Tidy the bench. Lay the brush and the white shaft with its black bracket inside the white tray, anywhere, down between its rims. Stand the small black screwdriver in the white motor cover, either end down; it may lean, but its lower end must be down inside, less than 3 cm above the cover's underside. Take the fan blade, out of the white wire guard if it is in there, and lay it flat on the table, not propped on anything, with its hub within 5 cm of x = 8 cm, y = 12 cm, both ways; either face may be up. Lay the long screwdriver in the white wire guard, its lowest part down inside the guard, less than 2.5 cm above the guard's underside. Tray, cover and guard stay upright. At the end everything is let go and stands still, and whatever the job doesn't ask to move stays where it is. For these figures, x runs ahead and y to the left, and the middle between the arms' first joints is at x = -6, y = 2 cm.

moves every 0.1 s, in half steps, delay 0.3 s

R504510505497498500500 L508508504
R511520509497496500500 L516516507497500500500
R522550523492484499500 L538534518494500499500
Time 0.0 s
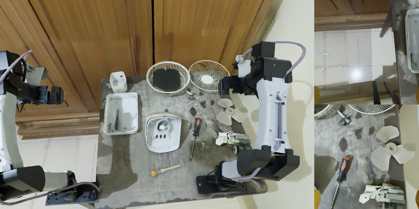C555 R577649368498589545600501503094 L400646356496588548600502504094

R534574534486474499500 L556546529493498501500
R541604546475456495490 L576570535483494501500
R546618552469442494490 L584586542478490502500
R549626556465428490482 L588596546473488505481
R552628556466422487486 L588598546471486506481
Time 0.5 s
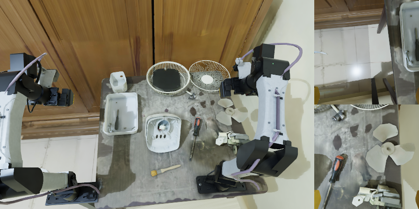C555 R583660372496593537599500511089 L410655359498591542600503499094

R549624556472420482485 L589596548470486507476
R555618556479422478491 L591596547470486507484
R547604541486436477495 L592590551472488507477
R538596530489446478500 L595580554478490505484
R523570512493462485500 L590584552480492504491
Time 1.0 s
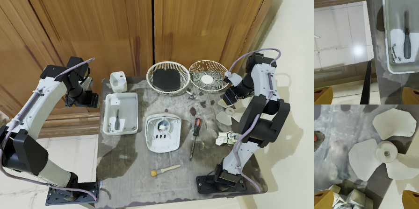C555 R591687382491599508588504548065 L428676367494598519600507497064

R512556498489476491500 L587592548481492503500
R503534495493486495500 L568592537486492502500
R502518499496490498500 L553586529489494499500
R499512498497492500500 L536558525497494497500
R497510500497494500500 L526536522503496495500
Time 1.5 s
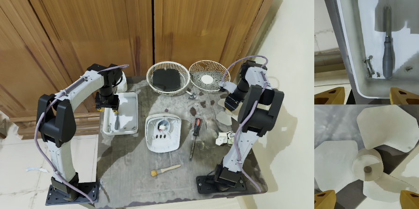C555 R598703387500600502573499568063 L445699375487599496599513496043

R497510500 L520512517506496495500
R497510500 L516504510
R497508500 L515504506
R497506500 L515504506
L515504506
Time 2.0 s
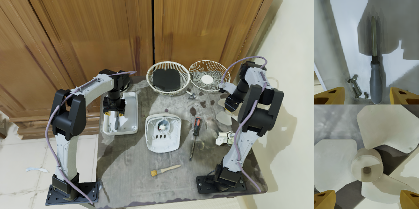C555 R598704386500600501572499570063 L449709377486599492599513497043

L512504505
L508502506
L505498506
L504496507
L502494506
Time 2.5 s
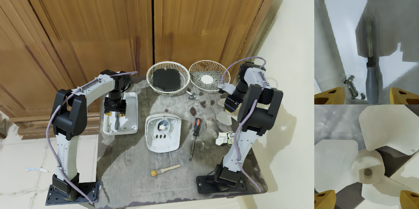C555 R598705386500600500571500571063 L450710377487599492599513498043

L502496506
L500498503
L501498502
hold
hold
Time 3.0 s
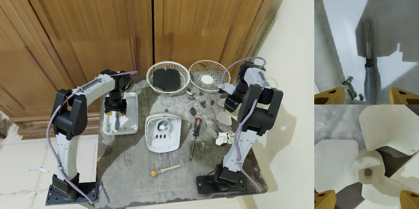C555 R598705386500600500571500571063 L450710378488599493599512499043

L498508501
L497516500500498500500
R500508500 L496534498497494500491
R500518500 L491550492496490501491
R502534499 L486558483493492504500
R500546497 L481556477488494505500
R500546497 L481546477490496503500
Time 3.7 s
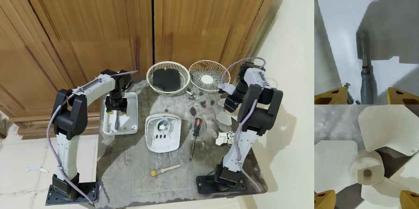C555 R598706387501600500571499571063 L452712381489599497599511500036

R501540494 L483540480493496504500
R500528497 L482530479493498504500
R500522497 L482524479491498505500
R502512499 L483520480491498505500
R502506499 L483518480491498505500
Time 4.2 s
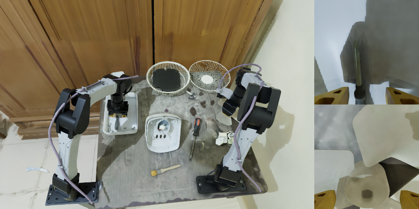C555 R598715387500600500571500571063 L452718380490599496599510502035

R502504499 L482516481493498504500
R502504499 L483514483493498504500
R502504499 L487512485494498502500
R502504499 L491506492
R502504499500502500460 L491506492497498503466
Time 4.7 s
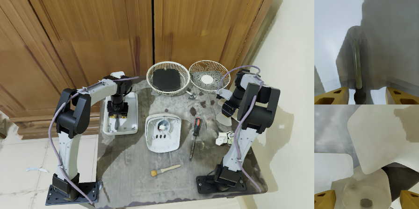C555 R597716386500600500571500571063 L451720379489599494599511502035

R502504499500502500460 L492506494497498503466
R500500497498502501460 L492502496498498501489
R502500496498502501460 L492502496498498501489
R502500496497502500460 L492502496498498501489
R503492500 L493494498
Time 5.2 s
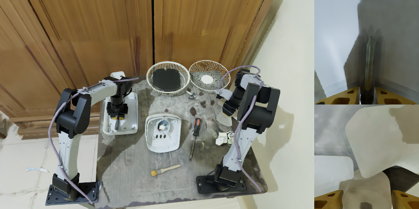C555 R597717387500600501571499571046 L451721378489599493599511502013

R504484505 L496486501
R505462512 L497464505
R506442516 L498444507
R507418518509502498490 L511420522509500498490
R504404515510502497490 L518402531515502496490
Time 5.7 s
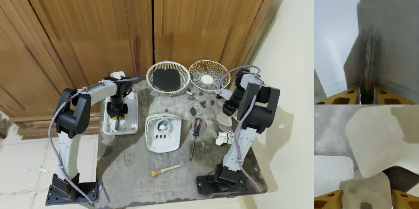C555 R597716386500600499571501571046 L450721377489599491599512502013

R504410507510502497490 L518410531517502496490
R504412515517502496490 L517422530519502495490
R505426519519502495490 L517436527519502495490
R506438516516502494490 L516442526518502493490
R504448515515502496490 L516444526518502493490
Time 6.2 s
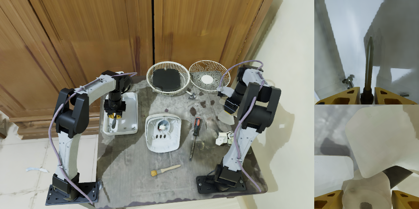C555 R597709384499600493570506571046 L449713375486598485599515502013

R504450515513502497490 L516446526518502493490
R504450515513502497490 L519446526518502493490
R504450515513502497490 L518448524518502493490
R504456515513502497490 L514456520516502494490
R502472509509502498490 L507472512510502497490
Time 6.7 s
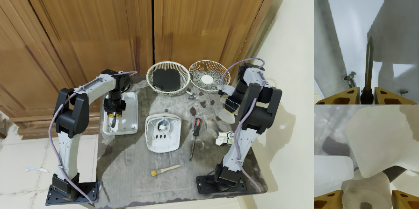C555 R597706385499600495570504571046 L449711376486598485599514503013

R500490503 L505490506
hold
L502504499
L502504499
L502504499
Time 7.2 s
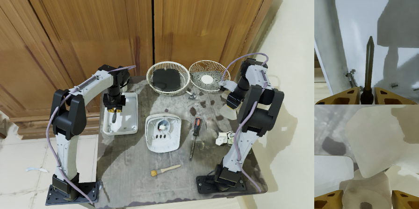C555 R598700387501600501571498571046 L450705379489599493599511504013

L502504499
L502504499
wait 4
R488498492 L500498513503500500490
R478492487501498502490 L498492525506500501490
R447476468503492503490 L496474564523496499490
R421460449504488505490 L489466593536494499490
R390446433508484506490 L482458622555492501490
R375444425511482509490 L473450640569488502490
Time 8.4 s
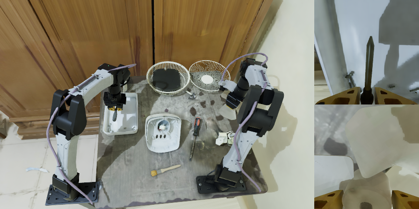C555 R596700386501600501571498571046 L451702382490599497599510504013

R367446418510480512490 L465442636575486505490
R367452418510478515490 L460432624578486506490
R367458418508478516490 L454432614577486511490
R367462416508476516490 L450438615574488514490
R366468414507478518490 L449472608561488517490
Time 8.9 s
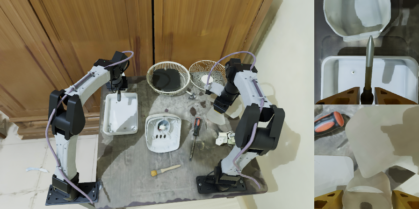C555 R573686373498600509559494580046 L453692411494589544599501511013

R366470414505478519490 L447504599549488519490
R366476411503480519490 L454574570528490518490
R366480411501484517490 L459646542508492519490
R369484412500488516490 L466670515491496518490
R371486415499490514490 L470652504486498514490
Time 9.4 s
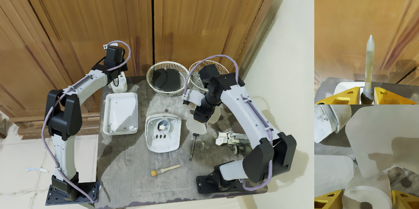C555 R544675357485597518540490591046 L451674438490548587598491516013

R384486430502496512490 L473608499488498510490
R395482447505502509490 L474578501492498506490
R422484472505508506490 L476562496492496506490
R446492488504510505490 L475558495490496506490
R473498502504512502490 L476554494490496506490
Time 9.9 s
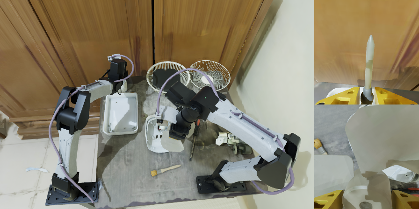C555 R516671336472595514522492597046 L449694443486544589598497517013

R484498508506508501490 L478552492491498505490
R490498513506506501490 L478550492491498505514
R490498513506504501490 L478550492491498505512
R490500513 L481544495491498505509
R490500513 L489528496494498502500
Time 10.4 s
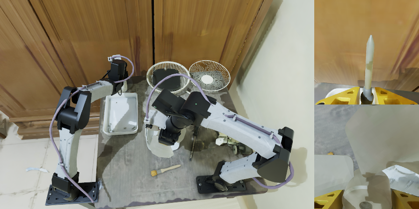C555 R508669331470594515525493597046 L448695443485544589598497518013

R492500509 L496512498
R497500505
R497498503
hold
hold
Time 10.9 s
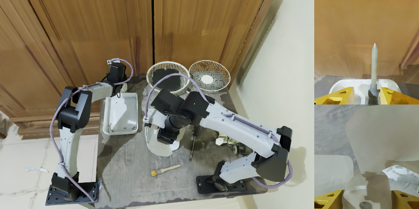C555 R507669333470594517526491596046 L445701442484547587598500519024

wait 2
R486498496499500498490 L502486496
R472494492 L503474495
R438496482495500494490 L504448489
R414500472493502488490 L506416485502502499500
R388526466489504483490 L497380453501504494500
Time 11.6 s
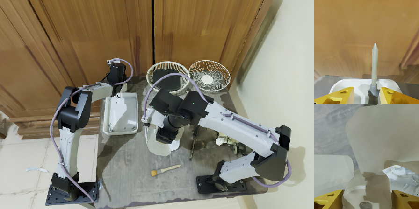C555 R505669333470594518526490596046 L445702442483548586598500519024

R380550465486506477490 L489350428501506492500
R387582467485508473490 L478354393495510488506
R396604469485508473490 L473382374490512485506
R414620478485508473490 L464424360480514485523
R425628482487506475490 L459450357476514486520
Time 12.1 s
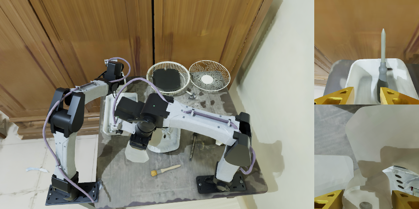C555 R482673326478597511522494597046 L442695431482557580598506518025

R442632493486506477490 L459460357473516486529
R456632500487504482490 L463460356473518486521
R477606506488504489490 L465460358476518486530
R491582511491502495490 L465464358476520486521
R502554509493502498490 L465468358475520489513
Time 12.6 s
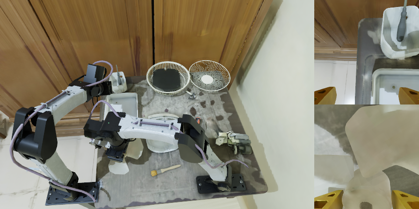C555 R463699324496600505524496597046 L431686400488575565599505512065

R516550510492502494490 L465472358477520491505
R526544507491502489490 L470474371485520492500
R527538504491500489490 L476476384491518492500
R524528501492500491490 L488478417495516494500
R523526499492500491490 L495482444498514494500
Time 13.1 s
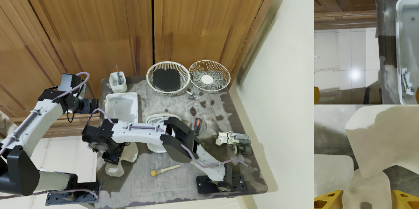C555 R458711325495600504525497597046 L419683367494589545600504505094

R523526499492500491514 L504488473502510493500
R523526499492500491513 L508492485503508495500
R520522499494500492511 L511490491503506495500
R513514500495498494500 L509488495505504496500
R507508499 L509488495505504496500
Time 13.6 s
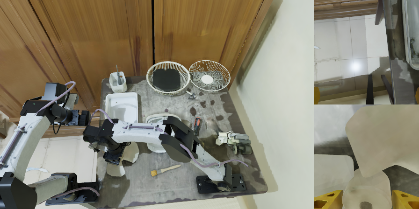C555 R459713325497600503525498597052 L414681354498592540600503500094

R504504499 L509488495505504496500
R503502497 L509490495503504495500
R503502497 L506494495
L504496499
hold
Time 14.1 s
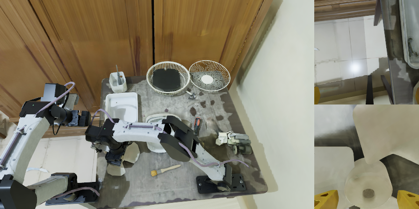C555 R460715326499600501524499597057 L415680353499591541600502498094

hold
hold
hold
R497490500
R491476502
